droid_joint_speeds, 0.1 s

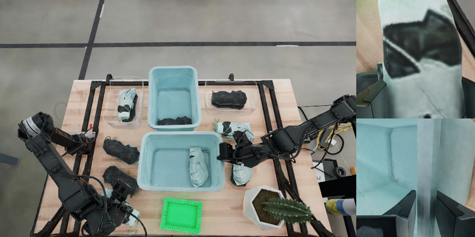R joints 25 70 51 -32 17 109, -88 -149 174, 3 68 -73, -2 -73 -68, 16. L joints -52 95 72 -53 -5 -19, -267 242 119, -13 -22 -97, -84 54 -1, 56. Camera -260 7 934, 41 1 -91, 0 -100 -1

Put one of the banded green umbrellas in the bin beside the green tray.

[0.00, 0.00, 0.00, 0.00, 0.00, 0.00, 1.00, 0.10, -0.02, 0.19, -0.21, 0.04, 0.24, 0.81]
